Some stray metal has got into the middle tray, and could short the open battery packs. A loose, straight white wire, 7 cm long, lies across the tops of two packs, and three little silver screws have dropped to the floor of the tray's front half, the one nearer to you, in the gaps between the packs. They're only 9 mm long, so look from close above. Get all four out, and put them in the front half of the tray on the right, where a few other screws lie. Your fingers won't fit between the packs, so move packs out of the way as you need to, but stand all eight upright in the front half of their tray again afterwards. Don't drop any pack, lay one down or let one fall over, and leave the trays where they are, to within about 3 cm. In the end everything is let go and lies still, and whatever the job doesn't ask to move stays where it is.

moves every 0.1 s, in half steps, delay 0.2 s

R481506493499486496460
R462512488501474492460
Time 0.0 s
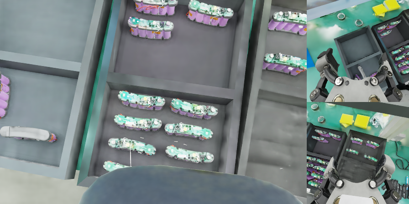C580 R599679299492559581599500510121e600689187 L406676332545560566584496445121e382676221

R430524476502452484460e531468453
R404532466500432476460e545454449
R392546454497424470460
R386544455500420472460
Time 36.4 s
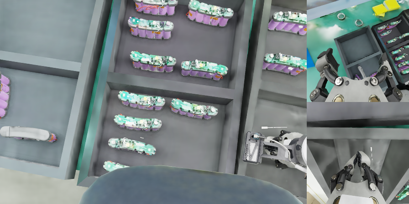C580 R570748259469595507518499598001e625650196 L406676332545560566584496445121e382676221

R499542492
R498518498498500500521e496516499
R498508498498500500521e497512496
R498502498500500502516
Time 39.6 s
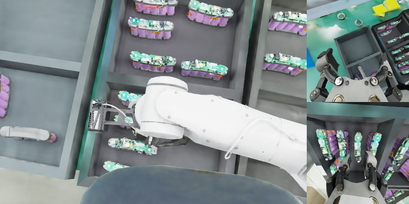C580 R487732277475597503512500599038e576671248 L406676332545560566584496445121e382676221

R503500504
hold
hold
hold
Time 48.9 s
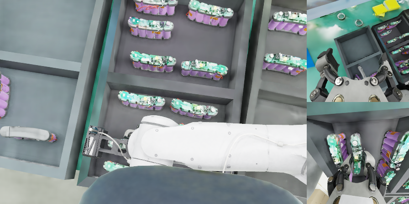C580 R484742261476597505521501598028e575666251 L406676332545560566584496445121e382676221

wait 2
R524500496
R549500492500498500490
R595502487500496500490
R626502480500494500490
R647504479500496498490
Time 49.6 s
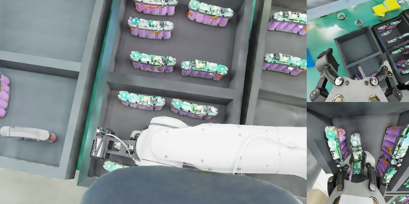C580 R490741260475597504520501598028e582664248 L406676332545560566584496445121e382676221

R647504479500496498490
R613512485e587484422
R579518488e555498437
R537522490
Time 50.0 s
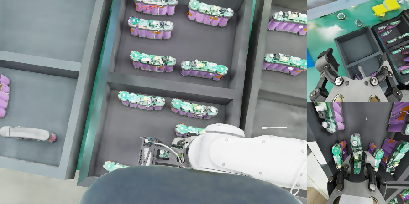C580 R516742256475597503515500599028e603658237 L406676332545560566584496445121e382676221

R513524494
R501516496
R501508494
R499504496
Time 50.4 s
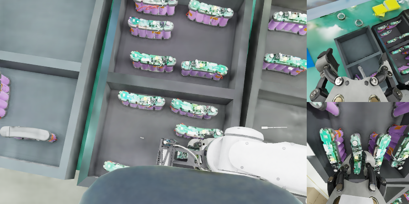C580 R523745256475597504516500599028e609658231 L406676332545560566584496445121e382676221

R499504496
R499504496
R499504496
R499502496
R499502496
R499502496500498500514
R499502496500498500511
R501502496498498500509
hold
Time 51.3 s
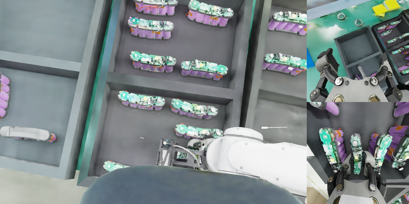C580 R523745255475597504515500599033e609658231 L406676332545560566584496445121e382676221

hold
hold
R502478502
R500456502
R491432507502502500500
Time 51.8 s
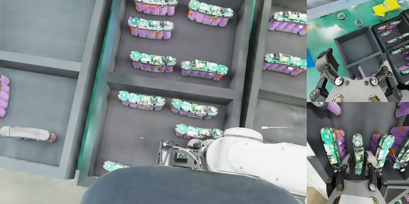C580 R523745255475597502515501599038e609658231 L406676332545560566584496445121e382676221

R485422510
R445446525505504503474
R413474538505508503474
R385504542501508504483
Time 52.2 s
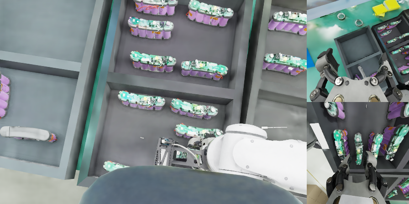C580 R521733256476597503517501598034e608655233 L406676332545560566584496445121e382676221

R369520544501510506500e390552563
R382558536501508504500e393564541
R399588528499506504500
R437604512
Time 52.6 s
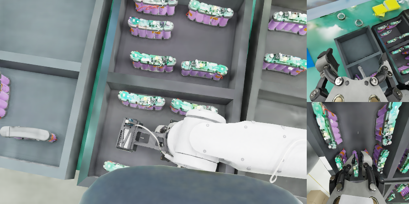C580 R500735265474596507525500597012e592662244 L406676332545560566584496445121e382676221

R468604501
R489578496
R497552494
R497524496
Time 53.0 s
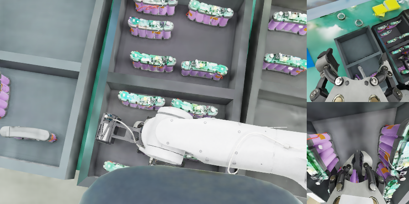C580 R489754269472596507527501596012e579672246 L406676332545560566584496445121e382676221

R499508496e499512492
Re499508494
hold
hold
